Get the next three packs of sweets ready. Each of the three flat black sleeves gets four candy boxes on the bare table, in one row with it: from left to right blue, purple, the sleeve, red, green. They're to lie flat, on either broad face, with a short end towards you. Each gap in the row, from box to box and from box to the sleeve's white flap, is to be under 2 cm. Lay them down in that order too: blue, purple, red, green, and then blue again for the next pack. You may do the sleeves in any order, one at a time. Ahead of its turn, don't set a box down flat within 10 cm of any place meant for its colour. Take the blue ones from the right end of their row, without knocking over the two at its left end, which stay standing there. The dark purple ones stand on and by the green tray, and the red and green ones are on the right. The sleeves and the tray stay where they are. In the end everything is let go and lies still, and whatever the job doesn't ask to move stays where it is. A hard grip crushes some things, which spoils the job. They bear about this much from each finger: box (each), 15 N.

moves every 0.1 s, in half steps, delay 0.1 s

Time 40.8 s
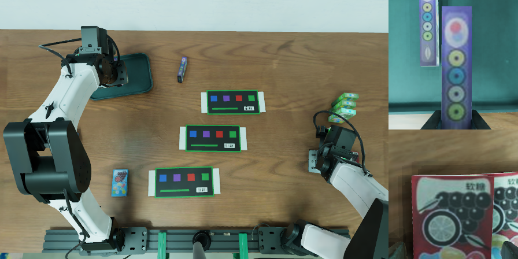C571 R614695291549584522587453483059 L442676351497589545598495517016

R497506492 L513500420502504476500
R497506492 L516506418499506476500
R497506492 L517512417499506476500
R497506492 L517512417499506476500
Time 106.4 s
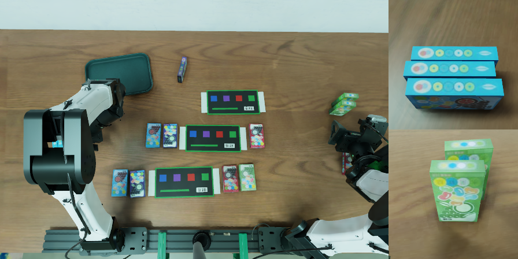C571 R627681318512545589599501486081 L410683304420556478474500597089

R518522574
R520526580
R521528574
R520532570500506497500
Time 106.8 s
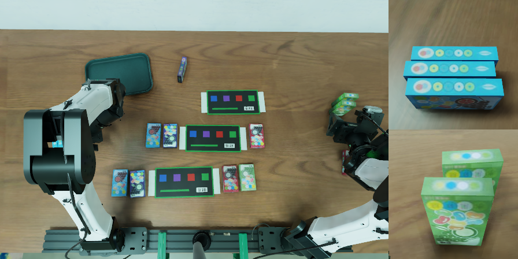C571 R629685327510545589599501488081 L410683304420556478474500597089

R515522549499506498500
R512512529 L500518500504502502500
R510500517 L499532498506502501500
R509500516 L497538500507504502500
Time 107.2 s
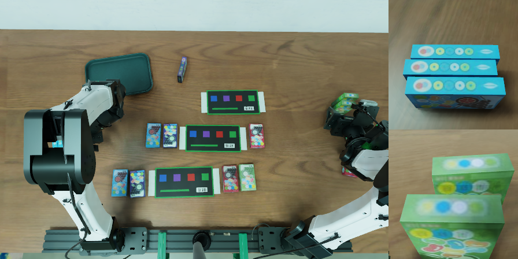C571 R630688333512545589599501487081 L410685303420556479474499597089

R506500515 L498528501504504502500
R506500515500502497495 L496522501
R503502510500502500495 L495518504
R501506504498502501495 L494516505
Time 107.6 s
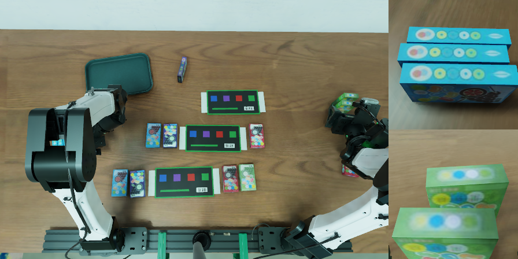C571 R631688334513544589599500486078 L410690303420557481475497597089

R500504503500500500495 L492514503
R501500502500500500495 L491514504
R500500500500500500495 L490514503
R501498502500500500495 L488512501
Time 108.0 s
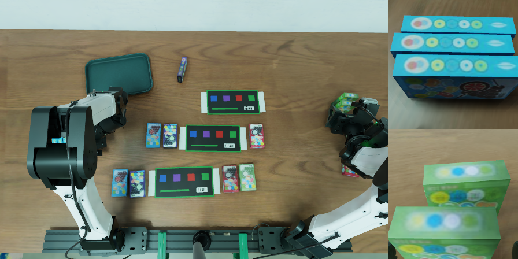C571 R631689335513545588599500485071 L410693303420557481475497597089

R501498502500500500495 L491506502
R500498500500500500495 L492500503
R499500498500500500495 L494498505
R499502498500500500495 L494498505
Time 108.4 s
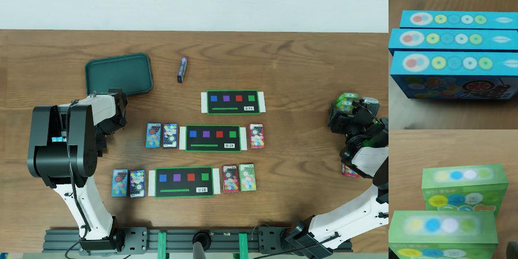C571 R631688335513545588599500485064 L410695302420557481475497597089

R497502500500500500495 L494498505
L494498505
L495498504
L495498504
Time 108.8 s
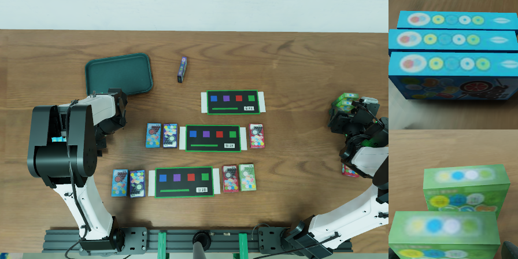C571 R631688335513545588599500485058 L410695303420557482476497597089

L497498502
hold
hold
hold
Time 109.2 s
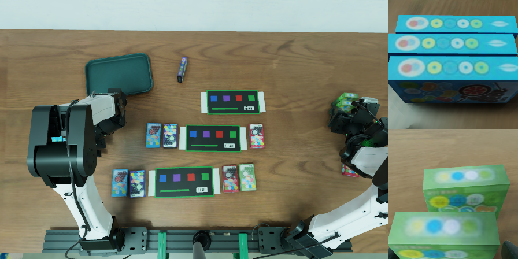C571 R631688335513545589599500485058 L409694303419556482476498597089

hold
R499502498
R499504498498500501495
R499502498498500501495
R499502498498500501495
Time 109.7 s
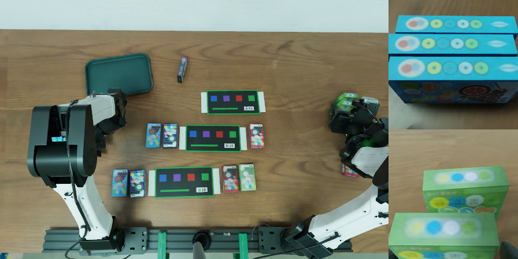C571 R631688335514544589599500485055 L409694303419556482476498597089

R499502498498500501495
R499502498498500501495
R499502498500500500495
R500500497500500500495
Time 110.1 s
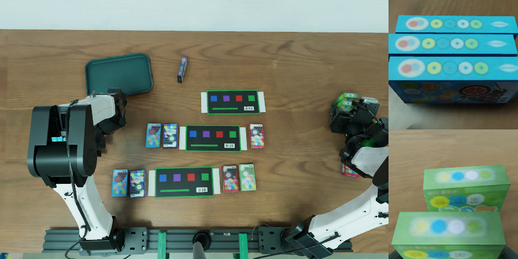C571 R631688335513545588599500485048 L409694303419556482476498597089

hold
hold
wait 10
L493498500
L486498501
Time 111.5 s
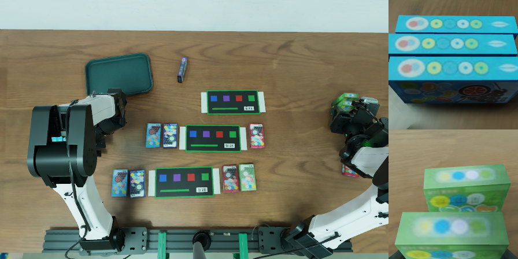C571 R631688335513545589599500485046 L409694303419556482476497597089

R497486490 L479496498
R495474484 L480496493496500501500
R495468484 L483494490493500500500
R503458490 L487494492494502502500
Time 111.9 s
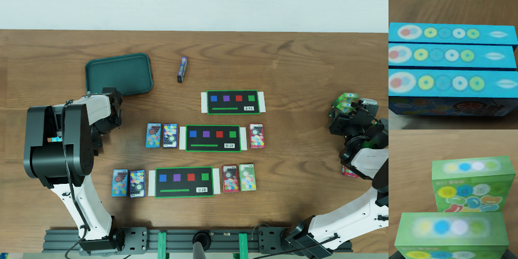C571 R629688333513547588599501485046 L406695303420557481474497597089

R508452497506498495500 L489494496494502502500
R510446503508498494500 L491494494494502502500
R510448503507498492500 L491494494
R510452503507498492500 L492494496
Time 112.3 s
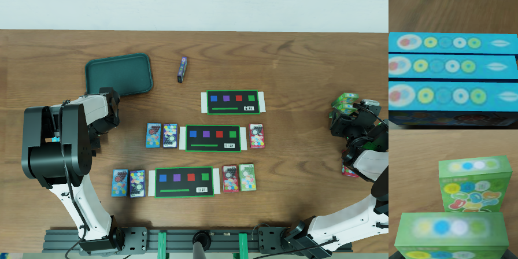C571 R628686331512548587599503485046 L405695302420556480474498597089

R511450504507498492500 L492494496
R511452504507498492500 L492494496
R512454506507500492500 L494494495
R512458509510500493500 L496494495
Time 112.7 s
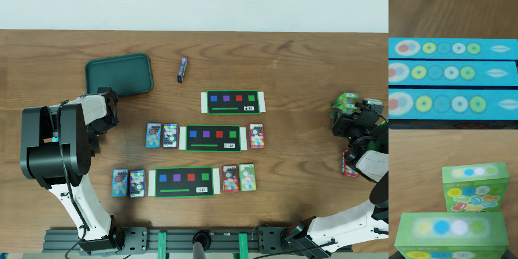C571 R628683330511549586599503485046 L404695302420556479474499597089

R512462509510500493500 L498494494
R512466509508500494500 L498494494
R512466509507500492500 L498494494
R512466509507500492500 L498494494
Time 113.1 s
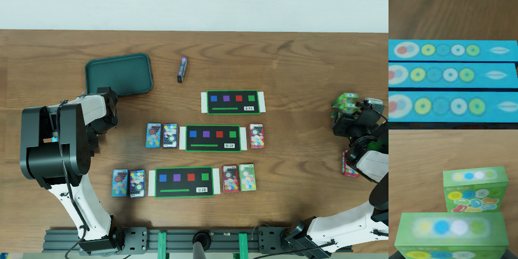C571 R628682330511549587599503485046 L403695302420556479475499597089

R512470509508500494500 L498494494
R510478507506500495500 L499496496
R508486507 L499494498
R506486508 L500494500
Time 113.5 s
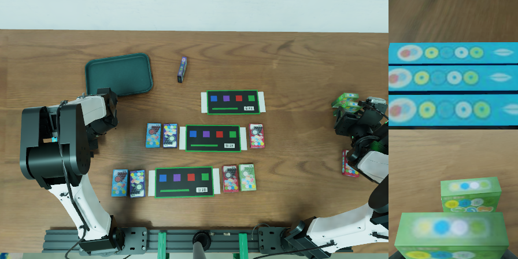C571 R629680330512547587599502485046 L403695301419555479475501597089

R505488506 L500496500
R505490506 L500498500
R502494503
R501496502
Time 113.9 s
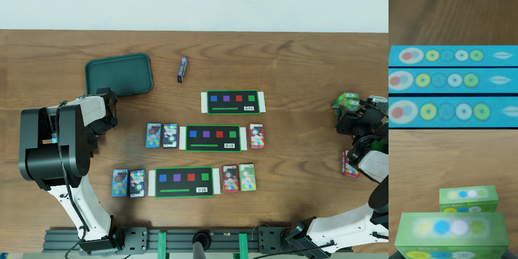C571 R629679331513545588599501485046 L403694301419555479475500597089

hold
hold
R486484495490498500500
R473468490481498502500
R456472488470498497500
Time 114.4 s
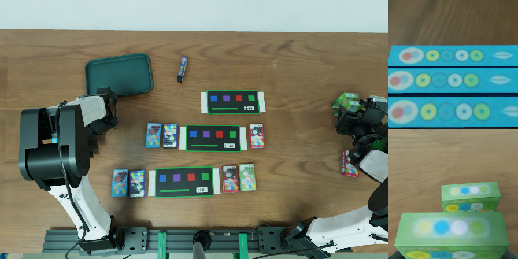C571 R628679330511550586599503486046 L403694301419555479475500597089

R444486489464496495500
R436512485455496497500
R441524482451498495500
R445520484452500493500
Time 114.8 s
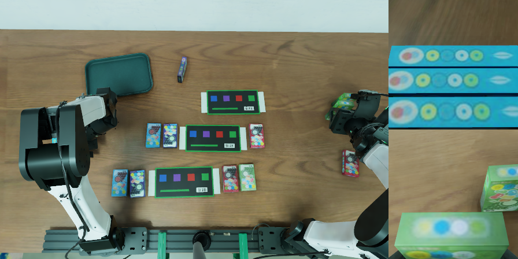C571 R617677326505568573599503490046 L403694301419555479475500597089

R447518483453500491500
R450516480454500492500 L501500502500500500495
R450518480452500493500 L501500502500500500495
R450518480451502495500 L501500502500500500495
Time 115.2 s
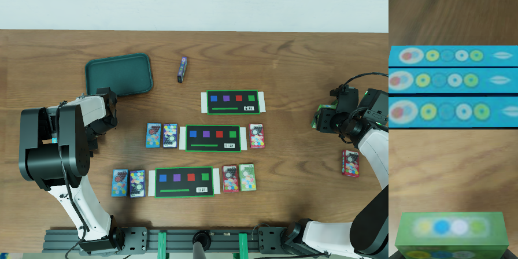C571 R606679323503585552600501494046 L403694301419555479475500597086

R450526480449502496500 L501500502500500500495
R448540477446504498500 L501500502500500500495
R447544473445504497500
R445542474445504497500
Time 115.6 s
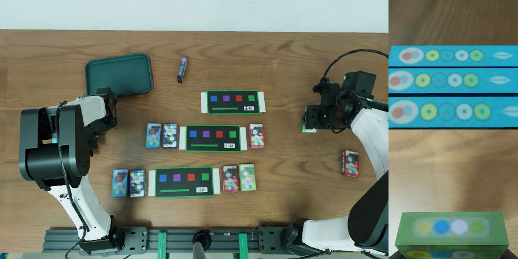C571 R596679320500596528600500498046 L403694301419555479475500597082

R444538475445504497500
R444540475446502495500
R440540473446502495500
R437544470445502497500 L512486506
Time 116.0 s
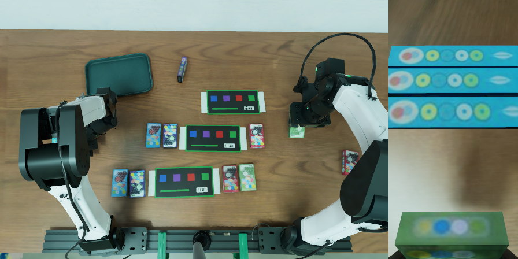C571 R585682317499600500600501500046 L403694301419555479475500597082

R438546471448502497500 L526474511
R460540477462502496500 L523474510
R469544478469502496500 L524464519508500501500
R474546479472502496500 L520456513507498500500
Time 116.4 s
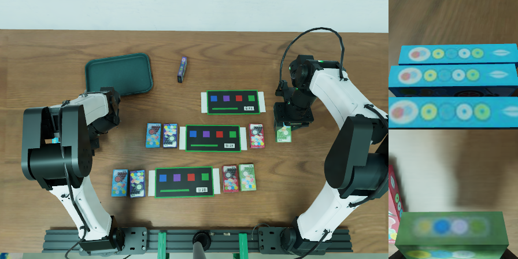C571 R576686314499598478600502501046 L405691301419554478475502597082

R473550478472502496500 L519454516507498500500
R479550476476500495500 L522464519509498496500
R489542478482502496500 L524476519508500491500
R494538482488502497500 L525484516506500488500
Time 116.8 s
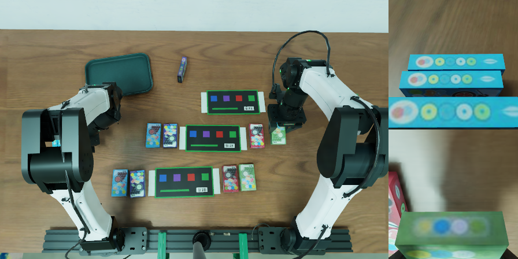C571 R573691313499596471600501501046 L408685303419554478475501597082

R494538482488500497500 L524484515504500489500
R496540478486500498500 L524486515504500489500
R495544474485500496500 L524488515504500489500
R494546472485500496500 L522486513504500489500
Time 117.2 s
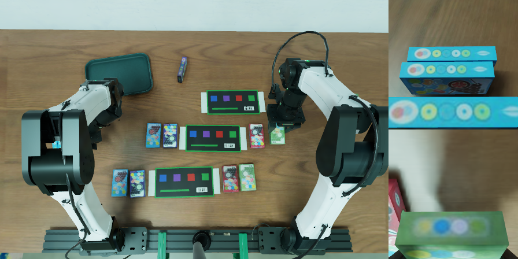C571 R573692314499596472600501501046 L410683304421557479475501597082

R496544468482500496500 L521488512504500489500
R495540464480500497500 L516490508504500492500
R495538464480500497500 L512492506504500495500
R496534465482500496500 L509494506
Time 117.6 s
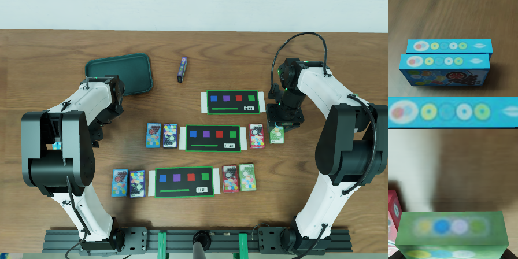C571 R573693315499596472600501500046 L412683305423560480475501597082

R496534465483500498500 L509494506
R496534465483500498500 L509494506
R496528471485500496500 L506494505
R497516482490500497500 L504496502
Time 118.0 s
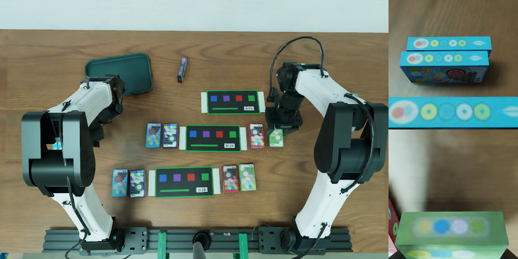C571 R573696312499595468600501500046 L413682306423561480475501597082

R498506494
R502502496
R500502497
hold
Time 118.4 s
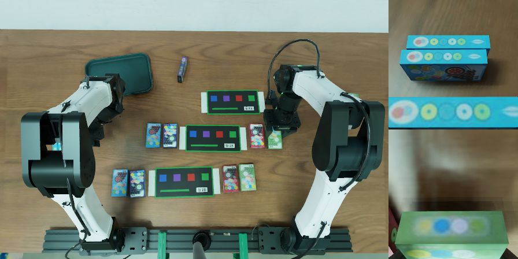C571 R572698311500594466600500500046 L413682306424561480475500597082

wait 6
R502506499 L526502515500502487500
R502512499 L552504529502504476500
R502512499500498500507 L573508540506506465500
R503510500500500500507 L581516537504506459500
R502494506503500500505 L583520533499506456500
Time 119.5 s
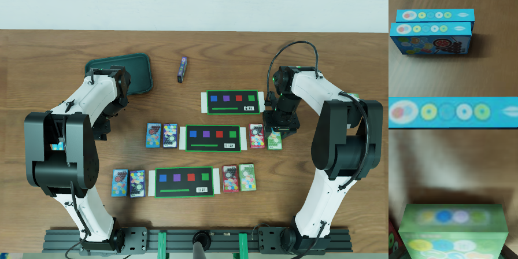C571 R572699311500594465600500500050 L421681311430570485477499597082

R506484511 L583522533498508454500
R506466511 L585526533499508453500
R506450515 L586530531497508452500
R512432523510500500500 L588532531494508452500
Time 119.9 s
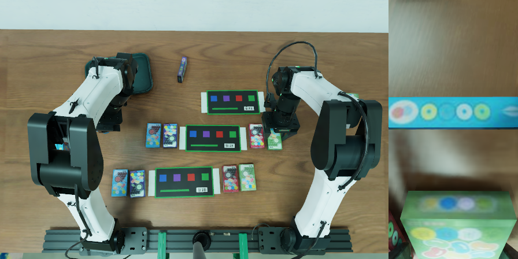C571 R572697309500592461600500500052 L433680318446584491480498598082

R518418524516500498500 L590536533494510452500
R540424513523502498527 L588542531494510452500
R562430509532504496527 L590542530493510450500
R581444494532506496513 L591540531494510452500
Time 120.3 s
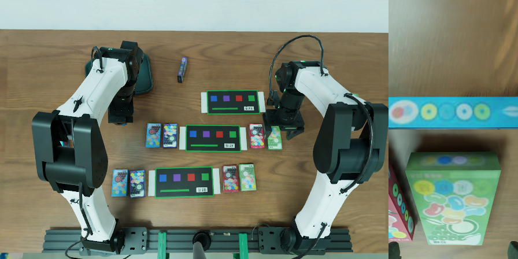C571 R574691308500593462600500499073 L446680325467594496483498599082

R586460481528504494500 L593540533494512452500
R584468475525502494500 L594540532494512452500
R582468473526502491500 L594538535495512451500
R584466475527502492500 L595536536497510450500
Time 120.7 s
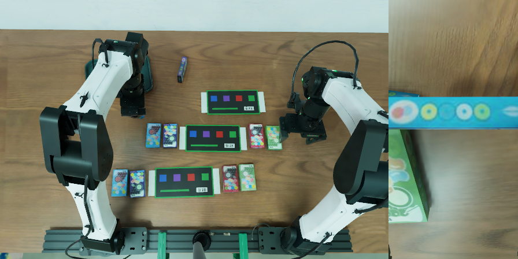C571 R586687303499596472600499493079 L459681331488599499487500599082

R584464475527500492500 L595536536497512450500
R584466475526500491500 L596536538498512451500
R584468475526498491500 L595538536497512452500
R582468473526500491500 L593542533497510452500
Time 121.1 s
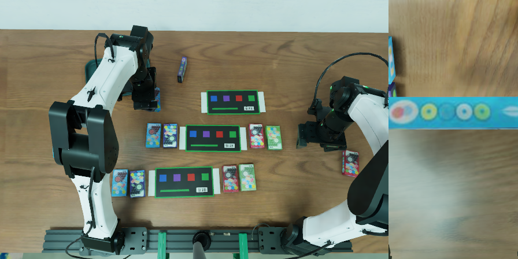C571 R598685298500598482599498488079 L472682337510599501491499600082

R583468470524500489500 L590546533496510455500
R581468471524498489500 L572558523495508464500
R581470471524498489500 L560568517494508469500
R580470470524498489500 L539578505494506479500
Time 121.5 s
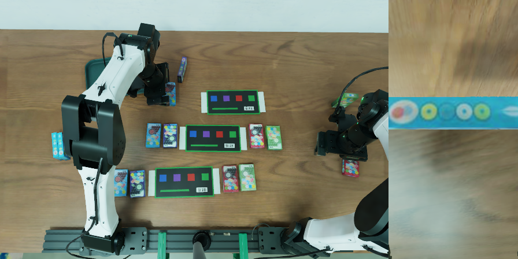C571 R610683292502600492599496484079 L483686343528596503495498600082

R576470471523498490500 L523584498492504486500
R552472483520496493500 L512574486488504491500
R546474488520494493500 L508566477485504494500
R543474490520496493500 L507556480486504495500
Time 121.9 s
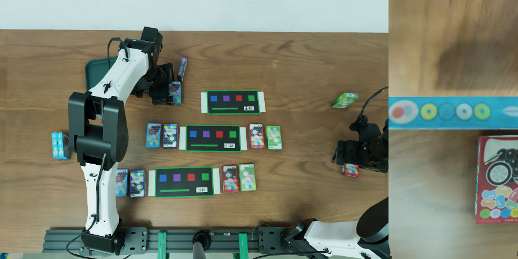C571 R621682286505600498598494481079 L487690346534594505495496600082

R544474489520498493500 L506552481489502496500
R537472492518496494500 L505550484489502496500
R529482498517496492500 L506550481488502497500
R525486504517498492500 L504540482490502497500
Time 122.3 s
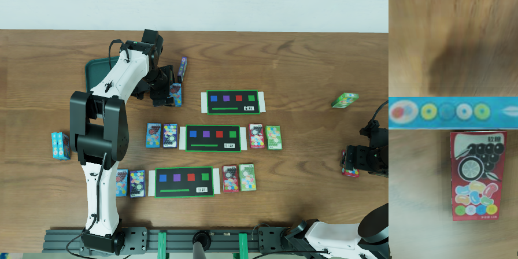C571 R627682284506600503598495479079 L487693345535594504495498600082

R521488504517498492500 L502526489493502498500
R521488504515500494500 L502508496
R521490504515500494500
R522490503515500494500
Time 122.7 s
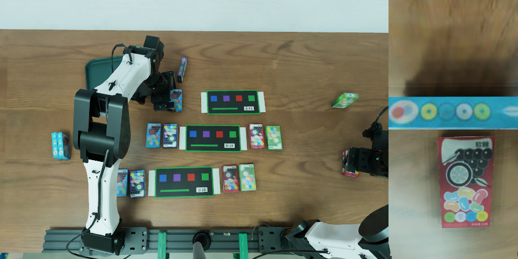C571 R629683284507599507598494479079 L487697343536593500496502600082

R520492503514500495500 L500498503
R514488502511500494500 L498498504
R511486504509498496500 L500498503
R510484503509498496500 L498498504
